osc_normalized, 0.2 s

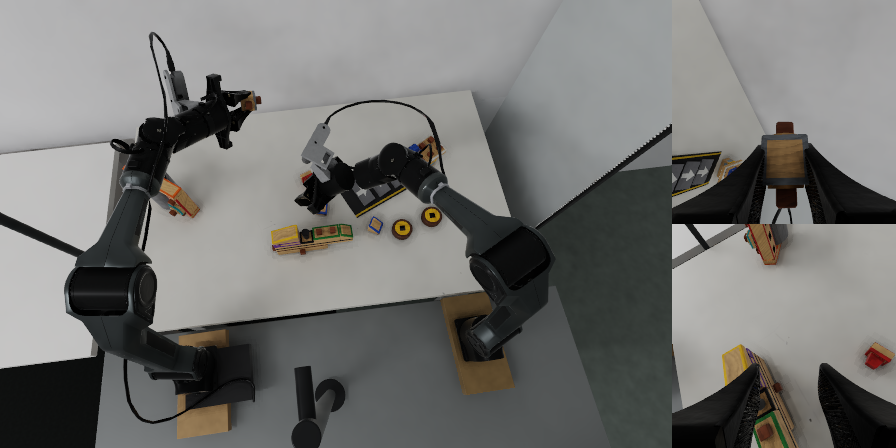R 324 40 174, 14 68 -72, 88 -41 -22, 46. L 490 147 286, 69 -58 -43, 47 -9 88, 31. Camera -46 -5 908, 37 -2 -93, -9 -100 -2

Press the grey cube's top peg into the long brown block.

[-0.039, -0.027, -0.033, -0.044, -0.036, 0.092, -0.09, 0.000, 0.000, 0.000, 0.000, 0.000, 0.000, 1.00]
